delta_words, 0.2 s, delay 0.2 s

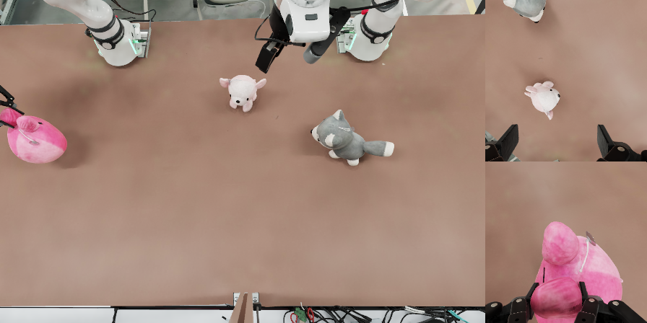R -754 811 443, 51 83 -21, -35 -2 -94, 50. L 55 557 458, -17 98 12, -56 0 -83, 89. Camera 1041, -3 94 34, 100 3 0

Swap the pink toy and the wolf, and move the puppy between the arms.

R left 68 down 37 near 7 tipaway 1 ccw 3 close 40 L right 1 away 1 tipaway 0 close 1
